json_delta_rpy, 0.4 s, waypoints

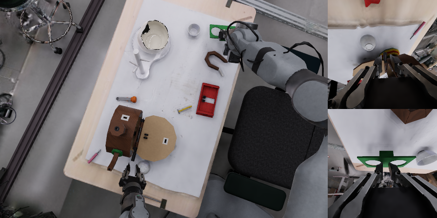R 485 -772 44, 35 -42 -83, 81 58 5, 19. L 432 -91 88, 41 -34 -85, 87 41 26, 24. Camera 399 -233 1037, 8 -11 -99, -78 -62 1

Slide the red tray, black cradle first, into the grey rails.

{"right": {"position": {"x": -15.7, "y": 7.8, "z": 42.0}, "rotation": {"roll": 26.3, "pitch": -11.8, "yaw": -32.0}, "grip": 0.00}}
